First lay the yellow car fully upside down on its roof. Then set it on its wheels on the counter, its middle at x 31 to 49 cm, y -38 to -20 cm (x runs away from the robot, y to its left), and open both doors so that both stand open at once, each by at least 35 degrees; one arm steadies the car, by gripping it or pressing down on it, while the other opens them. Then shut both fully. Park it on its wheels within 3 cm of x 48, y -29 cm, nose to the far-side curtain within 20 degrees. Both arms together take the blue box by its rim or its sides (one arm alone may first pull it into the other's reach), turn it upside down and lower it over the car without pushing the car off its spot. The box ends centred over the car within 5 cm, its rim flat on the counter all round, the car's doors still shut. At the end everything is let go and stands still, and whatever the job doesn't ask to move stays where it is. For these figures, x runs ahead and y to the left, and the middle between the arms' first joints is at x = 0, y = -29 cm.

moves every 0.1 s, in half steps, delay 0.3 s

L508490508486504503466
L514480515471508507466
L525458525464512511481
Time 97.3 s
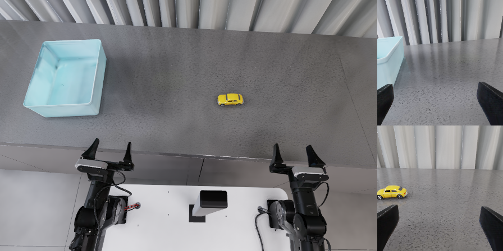C565 R587655306504507600600501496099 L442655308510508599599506489099

L531430534466516511500
L542424545470520512500
L548428552470522513500
L556436558472526513500
L560440561474528511500
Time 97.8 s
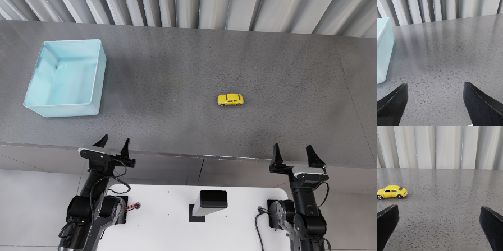C565 R587655306504507600600501496099 L446652313515535592598509480066

L550450545485522506500
L553456547486520503500
L558460552486522503500
L555460548488522503500
L561462549490526500500
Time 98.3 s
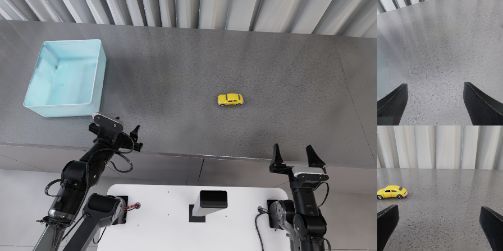C565 R587655306504508600600501496099 L455647323524555580592514463066

L570466551490528500500
L569464545491528498500
L573468544493528498500
L577472545491530498500
L578470541493530496500
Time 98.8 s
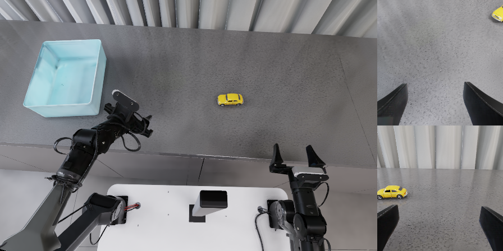C565 R587655306504508600600501496099 L466647334532567566583513446066

L580472540494530493500
L585474537496532493500
L584474533496532493500
L586476530498532490500
L589476527497534488500
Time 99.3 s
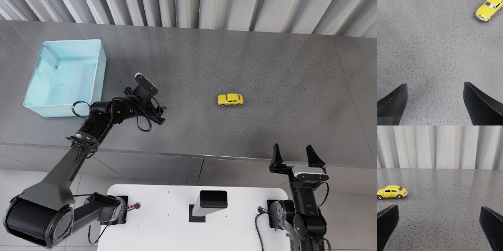C565 R587655306504508600600501496099 L478651345541574552571509430066

L588474524499534486500
L592472521499536486500
L595472518500536484500
L594468514500536484500
L595468508502536481500
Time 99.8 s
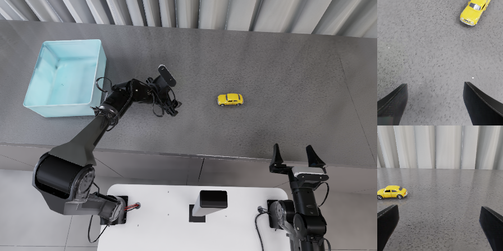C565 R587655306504508600600501496099 L492658355550578538555505417066

L594468506503536479500
L593464502503536477500
L595462499504538474500
L596458495506538474500
L591452492505536472500
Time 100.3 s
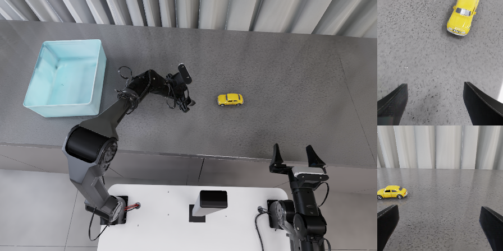C565 R587655306504508600600501496099 L506669362559577525538501407066

L572434484506528474500
L565426480504524474500
L561420481506524474500
L561418479506524474500
L556416476506522474500
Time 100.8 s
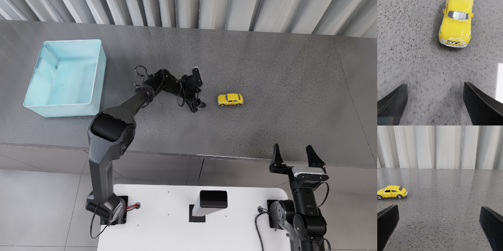C565 R587655306504508600600501496099 L517678366565574515523500403066

L552410475504520474500
L549410473503518477500
L549412472503518477500
L547416472503520479500
L546418470503520479500
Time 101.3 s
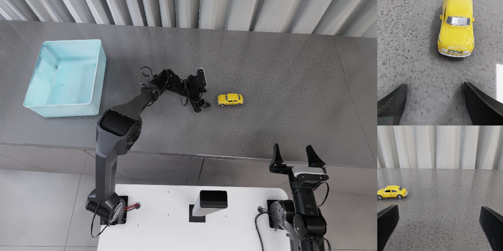C565 R587655306504508600600501496099 L522681367569571512517500401066

L542420469501518479500
L537420466502516481500
L533420465502514481500
L531420466500514484500
L531420466500514484500
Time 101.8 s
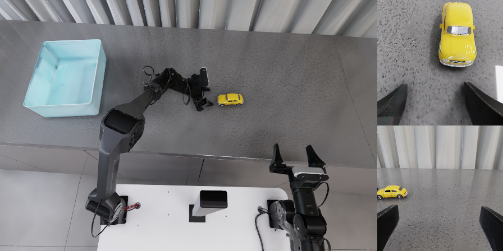C565 R587655306504508600600501496099 L525681368572569510513501401066

L531420466500514484500
L525424469500512484500
L518430479501508487500
L510446489504504491500
L503468495503502495500
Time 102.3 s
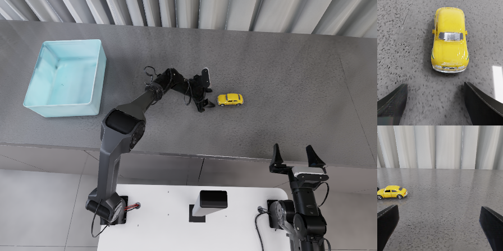C565 R587655306504508600600501496099 L528678365574567506509499400066

L500490498
hold
hold
hold
hold
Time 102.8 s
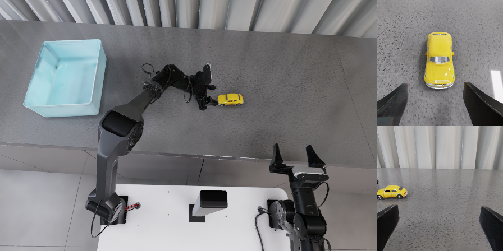C565 R587655306504508600600501496099 L529671364577564506507501400066

L516512498498502500500
L528520495
L531524492
L530530495
L527528502
L522524507
L520522507
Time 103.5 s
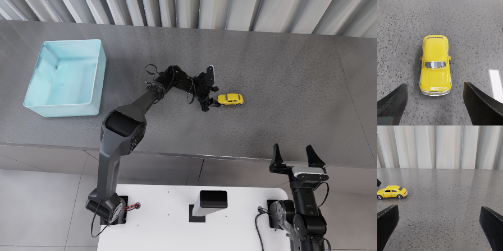C565 R587655306504508600600501496099 L533673362577564503504500400066

L518520506
L518518506
L518518506
L516516506
L510514506
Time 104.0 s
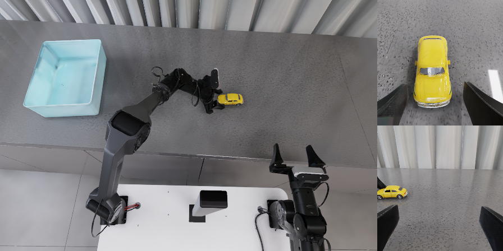C565 R587655306504508600600501496099 L537677362577564503504500400066

L505510505
L503506505
L503506505
L503506505
L503506505
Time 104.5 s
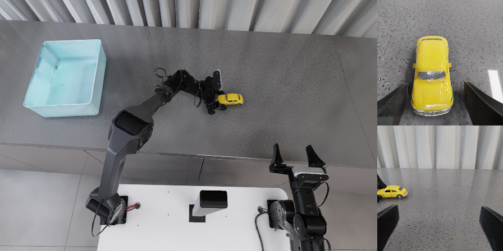C565 R587655306504508600600501496099 L538678362577564503504500400066

L503506503
hold
hold
hold
hold
L500500500500502500492
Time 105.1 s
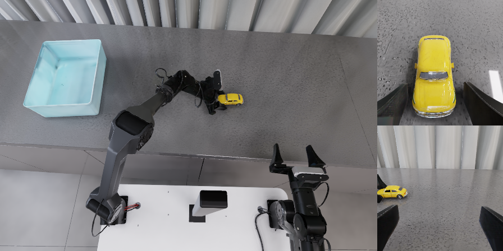C565 R587655306504508600600501496099 L539679363577564504505500400066

L500500500500502500492
L500500500500500500485
L498500500500500500485
L498500500500500500485
L498500499500500500485
L498500500500500500485
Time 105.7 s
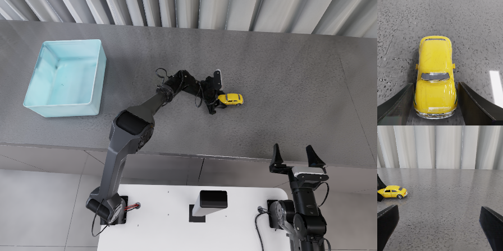C565 R587655306504508600600501496099 L539679363577564504505500400045

L498500500500500500492
L498500499500500500492
L498500500500500500492
hold
hold
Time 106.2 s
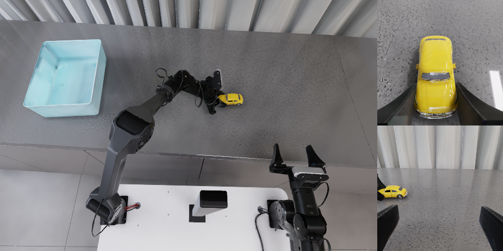C565 R587655306504508600600501496099 L539679363577564504505500400042

hold
R504508501485502499492 L501488496
R507514502471504499492 L500474492
R510514506458504496500 L501452485
R513502509455506495500 L499434480500502502490
R513492511457504492500 L500428465
R514490513456500488500 L503428454501506504490
R511490518456496488500 L507438443501508506490
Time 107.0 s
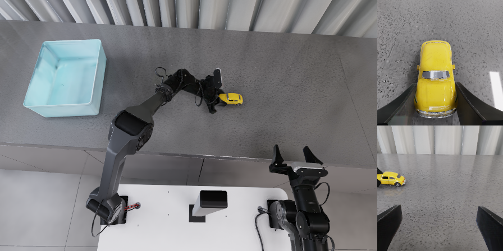C565 R588659307505527596600501494092 L538674363577564505507500400042

R510490522456494488500 L506450439500508508490
R509490529458488488500 L504462441498506509490
R506488532458484490500 L503468444498504509490
R501488539461476491500 L502476450499504506490
R496490542462474495500 L502482458499502506490
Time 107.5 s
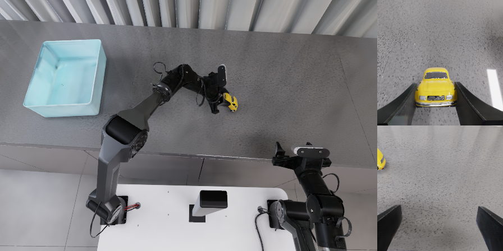C565 R590658310507555583600492497092 L540661353575566502502500400042

R495492547464470496500 L513490470
R493494547465468498500 L528496479
R492496551469464501500 L544506487
R490498552472460505500 L553512499
R489498554477456508500 L558518510
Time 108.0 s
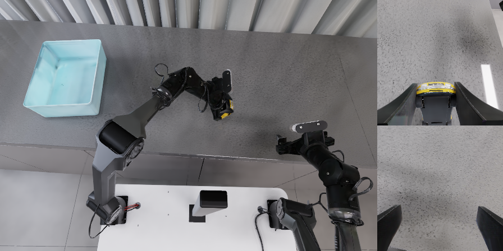C565 R591657319498574567598487517092 L541658344573569498499498400042

R487498555482454511500 L557522515
R487498557487452514500 L559528514506496499490
R485498555491452515500 L559534514506496499490
R481492531495464514500 L541526515506496501490
R480490526499466515500 L533526517504496501490
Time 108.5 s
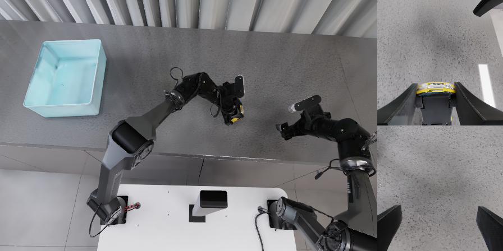C565 R592659333481584552589493544092 L552662342573569497498497400042

R479488524500468516500 L529524518506496499490
R480486526502466516500 L529522518506496499490
R476482510502474516500 L522514515508496498490
R472480505502478516500 L520508514506496499490
R472478503502478518500 L516506515508496498490
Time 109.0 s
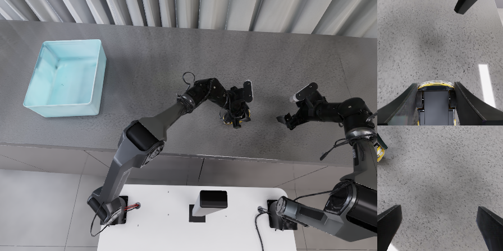C565 R594662343469583546579495562092 L559669342572569496498497400042

R472476503502478518500 L516506515506496499490
R471474501502478518500 L515506513506496499490
R471472501502480516500 L514506513506496499490
R471472499502480516500 L514506513506496499490
R471470499502480518500 L514504513508496498490
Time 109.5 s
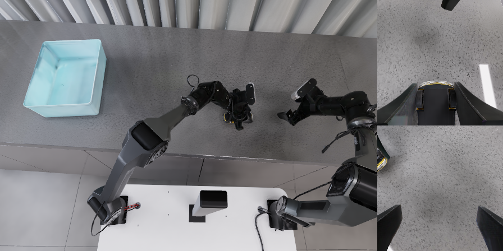C565 R595664347463582544573496569092 L561672342572570496498497400042

R469468491502482518500 L512502514508496498490
R468466485502486516500 L510498514505496497490
R467464483502488516500 L507496513506498499490
R467464481501490514500 L505496513506498499490
R467464481501490514500 L505494513506498499490
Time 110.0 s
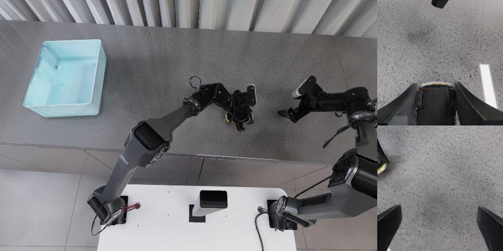C565 R596665350460581542568496573092 L562674342572570497499497400042

R467464481499490515500 L505494511506498499490
R469466483499490513500 L502496510506498499490
R475474483500492510500 L502496508
R482484484499494506500 L501498506
R489492488
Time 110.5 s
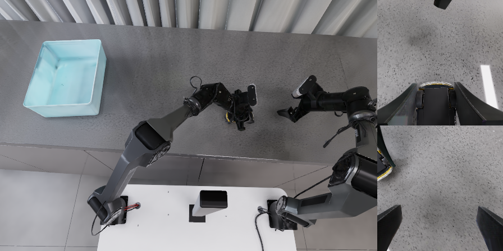C565 R594662350456579542567498574092 L563674343572569498499498400042

R494500493
R497504497
R500504498
hold
hold
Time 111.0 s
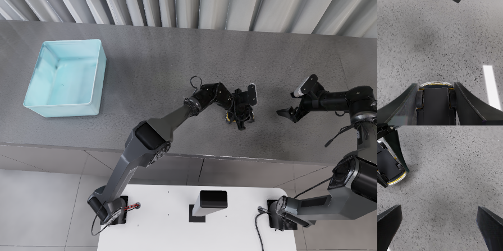C565 R592660348453578541565499576092 L563674343572569499499500400042

hold
hold
L500500500500500500518
L500500500500500500518
L500500500500500500511
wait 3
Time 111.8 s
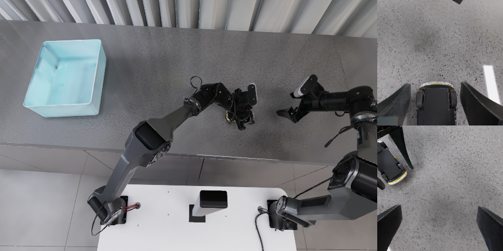C565 R592660348453578541565499576092 L563674344572569500500500400059

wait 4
L500500500500500500492
L500500500500500500492
L500500500500500500485
L500500500500500500485
L500500500500500500485
L500500500500500500485
L500500500500500500492
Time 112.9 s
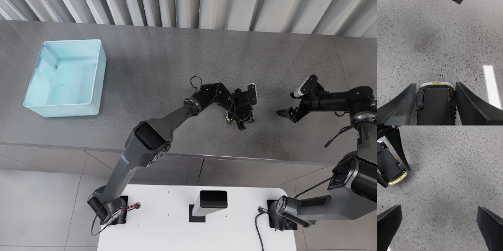C565 R592660348453578541565499576092 L563674344572569500500500400042

L500500500500500500492
L500500500500500500492
hold
hold
hold
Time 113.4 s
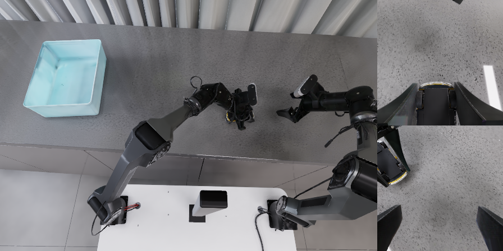C565 R592660348453578541565499576092 L563674344572569500500500400042

L492490500
L485480499
L473464498
L462452497
L452450497
L448452498
L448458498
L450464498
L454470499
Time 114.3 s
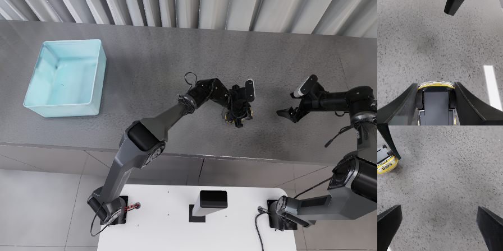C565 R592660348453578541565499576092 L558665343573569500499501400042

L460476497
R469500499498490500500 L466486496
R438498501498480500500 L468492497
R444498499498482500500 L479498497
R436498499498480499500 L477504497
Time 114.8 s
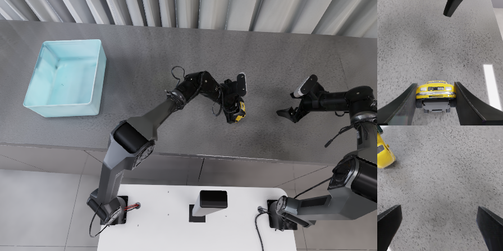C565 R591660348453578541565499576092 L550659344573569500499501400042

R430496501500478498500 L472510497
R416496502501474496500 L462514497
R412496503501472496500 L457514500
R412496503501472496500 L447514503
R415496505501472496500 L441518502
